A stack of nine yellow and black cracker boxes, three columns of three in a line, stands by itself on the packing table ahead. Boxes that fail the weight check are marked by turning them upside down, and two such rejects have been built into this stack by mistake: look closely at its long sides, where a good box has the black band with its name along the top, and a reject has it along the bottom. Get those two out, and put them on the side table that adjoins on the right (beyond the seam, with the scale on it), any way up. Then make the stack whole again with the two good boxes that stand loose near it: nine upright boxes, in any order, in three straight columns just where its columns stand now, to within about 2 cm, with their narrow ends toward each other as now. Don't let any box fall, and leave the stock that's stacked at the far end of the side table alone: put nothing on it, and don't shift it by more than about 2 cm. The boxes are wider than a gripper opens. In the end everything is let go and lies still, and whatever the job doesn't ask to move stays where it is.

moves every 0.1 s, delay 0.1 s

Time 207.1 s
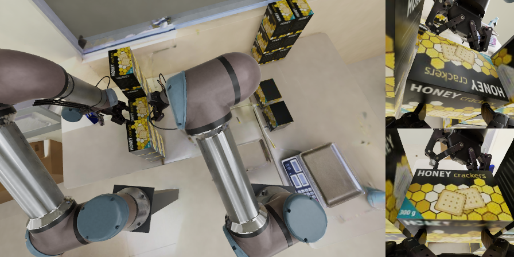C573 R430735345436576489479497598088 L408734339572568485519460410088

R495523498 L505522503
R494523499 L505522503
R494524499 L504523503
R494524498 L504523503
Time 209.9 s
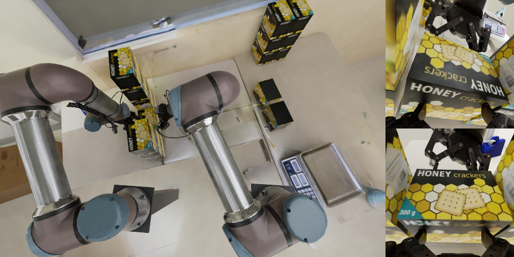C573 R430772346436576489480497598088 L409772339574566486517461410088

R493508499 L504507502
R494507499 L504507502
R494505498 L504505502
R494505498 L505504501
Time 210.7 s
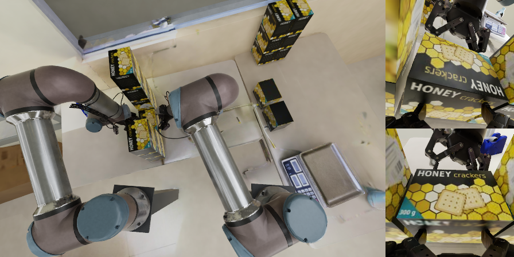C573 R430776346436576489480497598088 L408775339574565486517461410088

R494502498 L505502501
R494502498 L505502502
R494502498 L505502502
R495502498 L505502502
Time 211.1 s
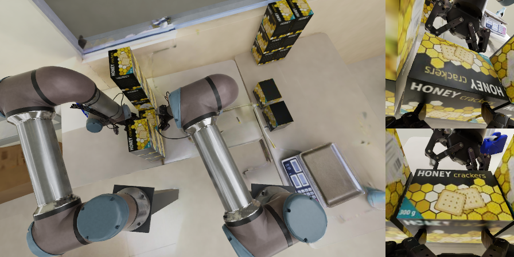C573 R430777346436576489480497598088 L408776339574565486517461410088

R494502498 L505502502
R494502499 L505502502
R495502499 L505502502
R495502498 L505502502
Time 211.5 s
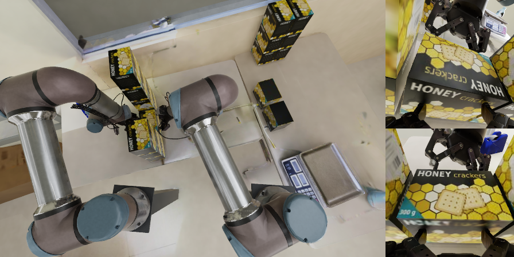C573 R430778346436576489480497598088 L408777339574565486517461410088

R495502498 L505502502
R495502499 L505501502
R495501499 L505500502
R495500498 L505500502
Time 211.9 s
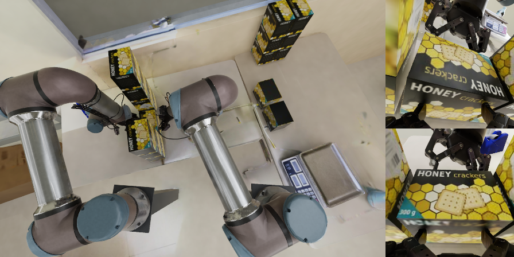C573 R430778346436576489480497598088 L408778339574565486517461410088

R495499498 L505499501
R494499498 L505499501
R494499498 L504499501
R494499498 L504499501
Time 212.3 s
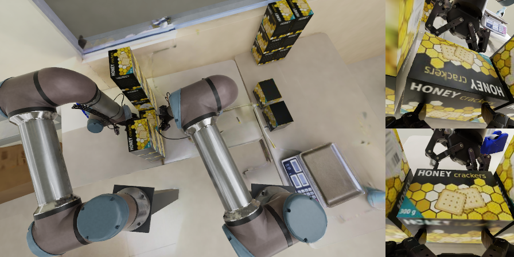C573 R430779346436576489480497598088 L408778339574565486517461410088

R495499498 L504499501
R495499498 L504499501
R495499498 L505499501
R494499498 L505499502
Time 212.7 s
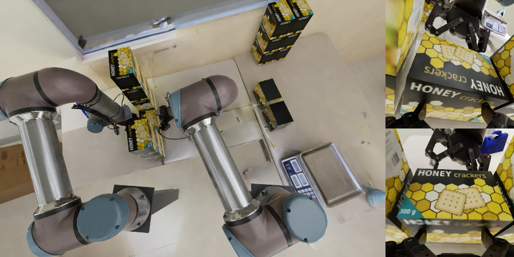C573 R430779346436576489480497598088 L408778339575565486517461410088

R494499498 L505499502
R494499498 L505499502
R495499498 L505499501
R495499498 L505499501
R500498499 L499498500
R506498500 L493498499
R512498501 L487498498
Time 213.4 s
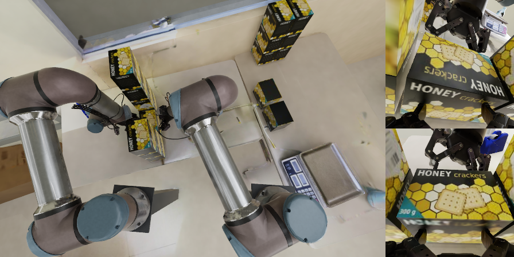C573 R430779346436576489480497598088 L408778339575565486517461410088

R514498503 L484498499
R516494507 L481494500501499500500
R515489509 L481490501502499500500
R514487509 L482488502
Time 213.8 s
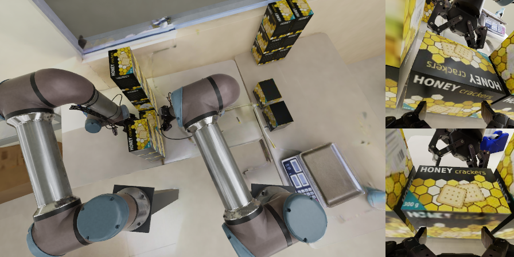C573 R433779345436576488479497598088 L405778338575564486517460410088

R512483509 L483485503503499500500
R511481510 L484483503
R510479510 L485481503503499499500
R509478510 L485480504
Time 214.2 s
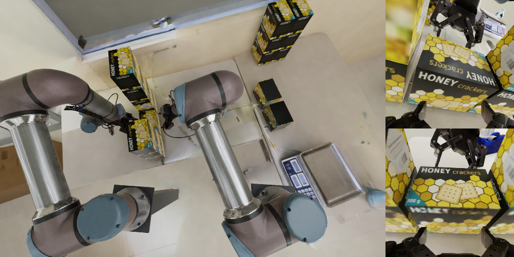C573 R436775347436576488479497598088 L401775339575565488518462409088

R509478510 L485479504
R508479510 L486479504503499499500
R507478510 L487479505
R506478511 L487478505
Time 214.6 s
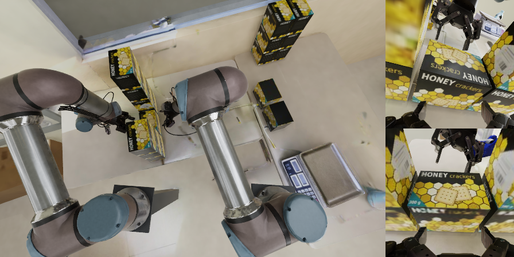C573 R438771349436576488479497598088 L398770339576564489518464409088

R506477511 L488478505
R505476511 L488477505
R505476511 L488477505501500500500
R504478510 L490479505
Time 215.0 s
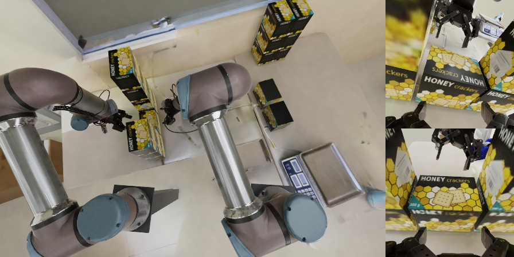C573 R440766351436576488479497598088 L395765340576564491518465408088

R503478510 L491479505501500500500
R503478510 L492479506
R502477510 L492478507
R502476510 L492477507
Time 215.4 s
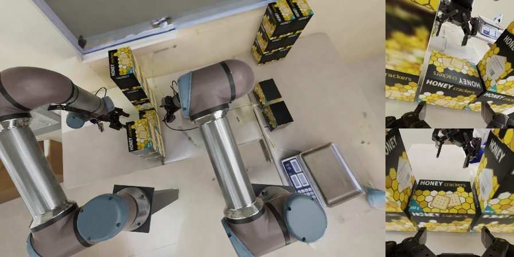C573 R440761353436576488479497598088 L393760342577564491518465408088

R501475510 L492476507
R501475511 L492476507
R501479509 L494481506
R500479509 L495480507501499500500
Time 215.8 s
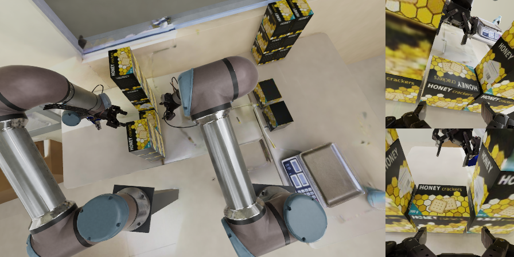C573 R441756355436576488479497598088 L391755343577564491518465408088

R500479509 L495480507
R499477510 L495478508
R499476510501499500500 L496477508
R499475511 L496476509
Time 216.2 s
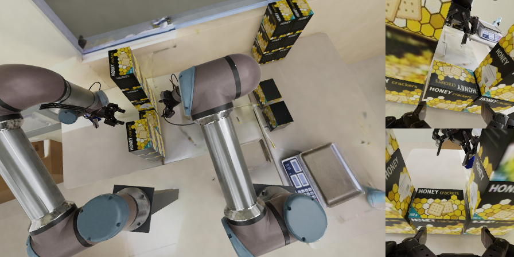C573 R440751356436576488479497598088 L390750344577564492519466408088

R499475511 L496476509
R499475511 L496475509
R499475511 L496475509
R499480509 L497480508501500499500
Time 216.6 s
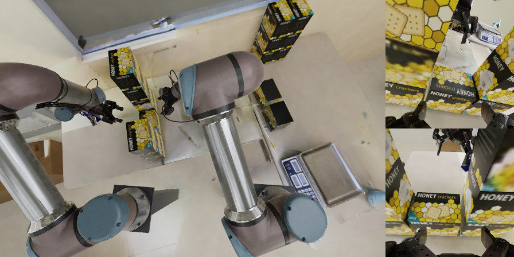C573 R440746359436576488479497598088 L389745346577563492519466408088

R499479509 L497480508
R499479509 L497480508
R499477510 L497478509
R499476511 L498477510
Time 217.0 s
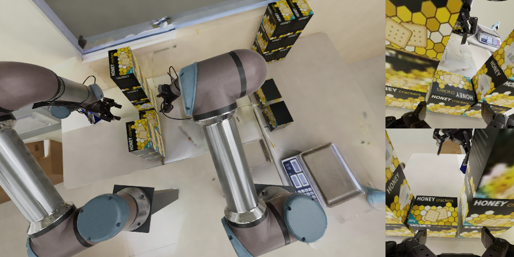C573 R440741360436576488478497598088 L388740348577563492519466408088

R499475511 L498476510
R498474512 L498476511501499500500
R498474512 L498475511
R498474512 L498475511
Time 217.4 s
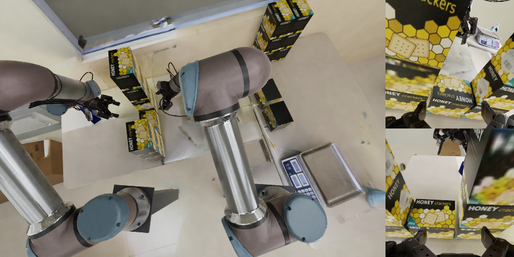C573 R439736362436576488478497598088 L388735350578563493519466408088

R499479510 L499480509
R499479510 L499480509
R499478511 L500480509
R498477511 L500478509
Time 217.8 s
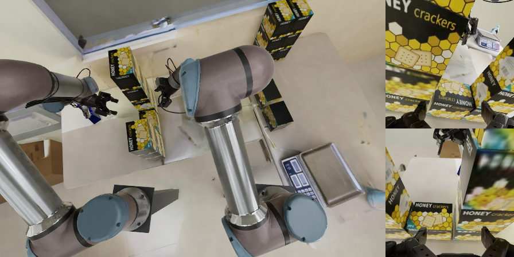C573 R439731364436576488478497598088 L387730352578563493519466408088

R498475512 L500477510
R498474512 L500476511
R498474512 L500476511
R498474512 L500475511500500499500
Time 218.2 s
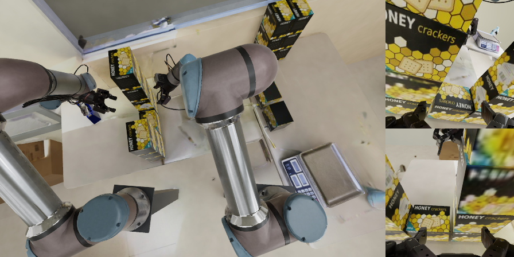C573 R438726366436576488478497598088 L387725354578563493519466408088

R498474512 L500475511
R499479510 L500481509
R499479510 L500481509
R499479510500500500500 L500480509
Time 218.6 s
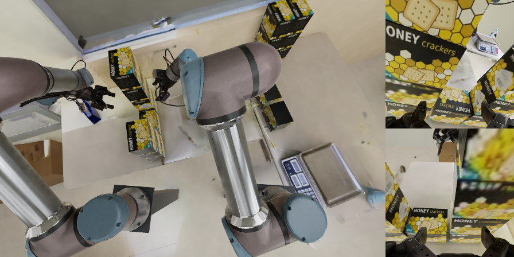C573 R438721368436576488478497598088 L387720356578562493519466408088

R498477511 L500478510
R498475512 L501477510
R498474512 L501476511
R498474512 L501476511
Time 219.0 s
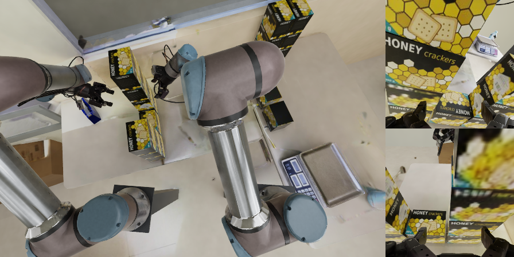C573 R438717370436576488478498598088 L387716358578562493519466408088

R498474512 L501475511
R498474512 L501475511
R498479510 L501480509
R498478510 L501480509501500500500
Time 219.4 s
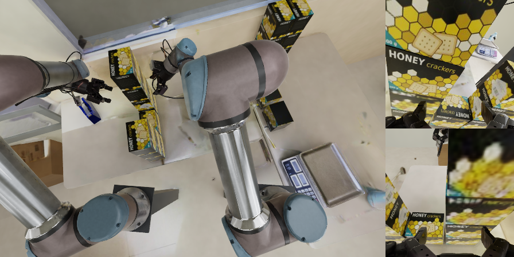C573 R437711372436576488478498598088 L388710360578562493519466408088

R498478510500500500500 L501480510502500499500
R498476511 L501478510
R498475511 L501477511
R498474512 L502476511502499499500
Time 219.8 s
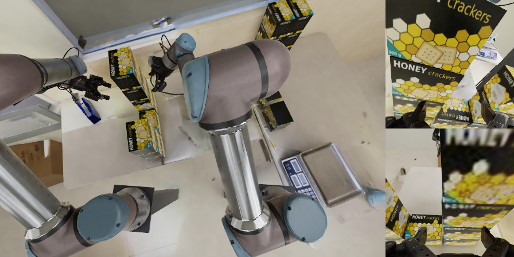C573 R436707374436576487478498598088 L388706362579561494519467408088

R498474512 L502476512
R498474512500500499500 L502476512
R499474512 L502475512
R499478510 L501480509
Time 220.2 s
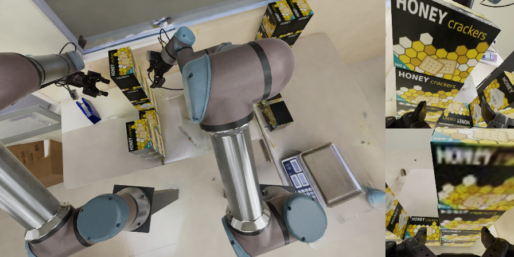C573 R436701376436576487478498598088 L388700365579561495519467407088

R499478510 L501480509502500499500
R499478510 L501480510
R498477510 L502478510502500498500
R498475511 L502477511
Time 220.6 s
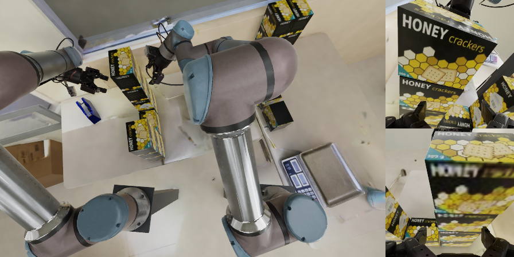C573 R435697378437576487478499598088 L388696367580560496519468407088

R498475511500500500500 L502476511502499498500
R498474511 L502475512502499498500
R498474511 L502475512503499498500
R498473512 L502475512503499499500
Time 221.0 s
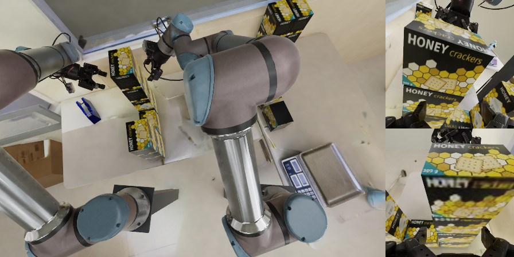C573 R435692380437576487478499598088 L389691369581559497519469407088

R498478510 L502480509
R498478510500500500500 L502480509
R497478509 L502480509502500499500
R497476510 L502478510
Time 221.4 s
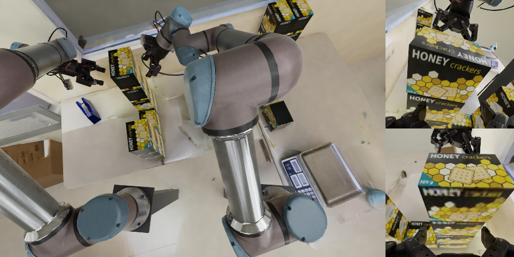C573 R434687382437576486478500598088 L389686371581558499520470407088

R496475510 L502477511
R496474510500500499500 L502476511502500498500
R497479508 L502481509
R498485506 L501486507
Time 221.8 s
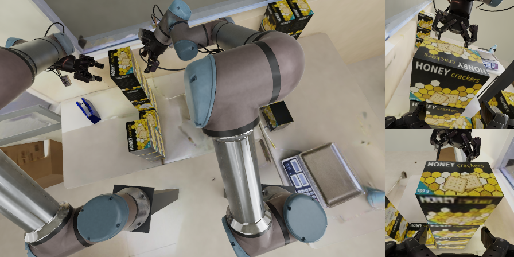C573 R433682384437576486478500598088 L389681374582557499519471406088

R499490504 L501491504
R499493503 L501495503
R500495502 L501496502
R500495502 L501497501
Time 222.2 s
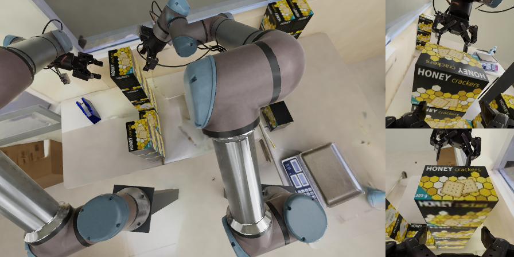C573 R433680385438577486478501598088 L389679375583556500519472406088

R500496502 L500498501
R500497501
hold
hold
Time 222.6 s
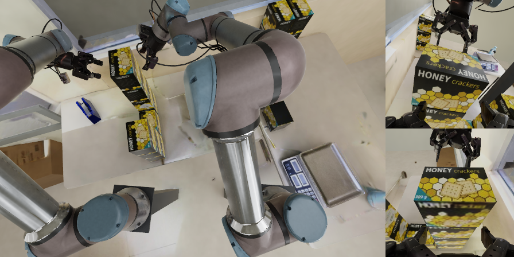C573 R433679386438577486478500598088 L390678375583556500519472406088

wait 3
R496505499 L505504501
R491508498 L510507502
R487512497 L514511504
R484515497 L517514504
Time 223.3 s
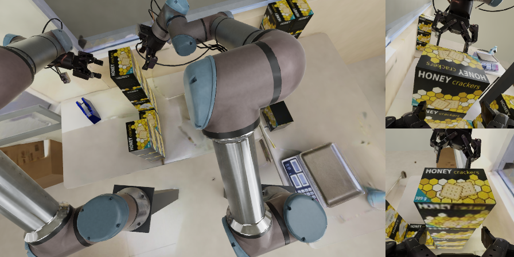C573 R432679385438577486478500598088 L390679375583556500519472406088

R483516497 L519515505
R484516497 L518515504
R483514497499501500500 L519514504
R483513497 L518512504
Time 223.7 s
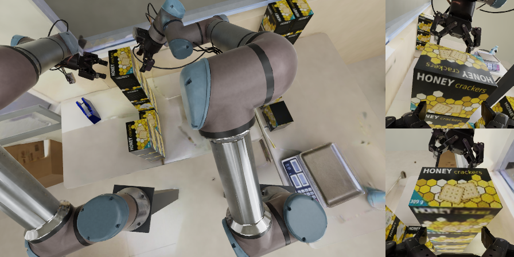C573 R428682385438577486478500598088 L394681377582557500519472406088

R485511497 L517510503
R486508498 L515508502
R488506498 L513506502
R489504498 L512504502
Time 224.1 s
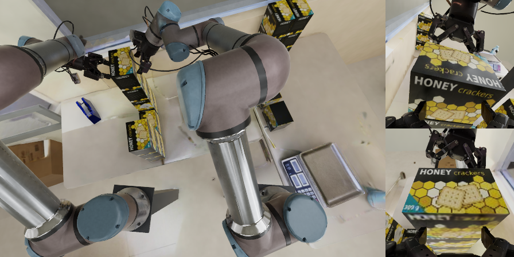C573 R425684384437577486479500598088 L398683378582557500519472406088

R490503498 L511503501
R491503498 L509502501
R492503498 L508502501
R493502498 L507500501
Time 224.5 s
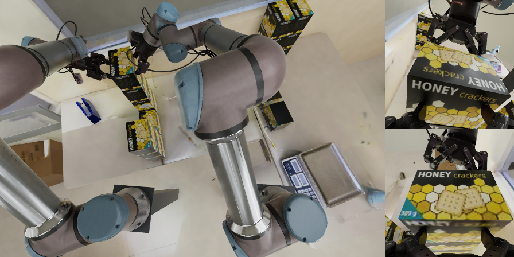C573 R423684384438577486479501598088 L400684378582557500519472406088

R494501498 L507499500
R495497498 L506496500
R495494497 L506492500
R495490497 L506488500
